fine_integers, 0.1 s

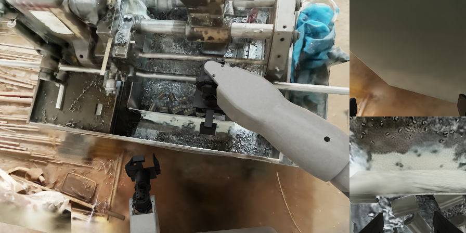R 688 -35 85, -16 5 -99, 29 96 0, 44. L 603 295 -204, 78 11 -61, 1 -99 -16, 89. Base. Camera 497 -52 882, 23 17 -96, -12 -97 -20
68774,-3498,8459,-4327,-29397,-436,4390,60276,29542,-20380,-26944,955,-12976,8928,0,0,0

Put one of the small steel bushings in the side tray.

68939,-3631,6964,-4333,-29375,-410,4494,60274,29543,-20382,-26955,961,-12966,8913,-25,-1,-1
